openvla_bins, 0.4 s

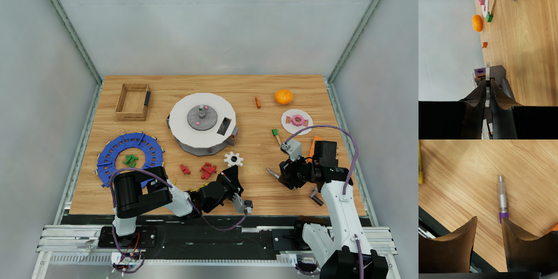R 269 134 895, -47 0 88, 76 -50 40, 37. L 99 110 929, 74 -43 52, -15 64 75, 6. Camera 941, -2 -50 -86

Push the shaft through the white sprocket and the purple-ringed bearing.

145 143 139 148 117 133 122 128 128 128 128 128 128 0
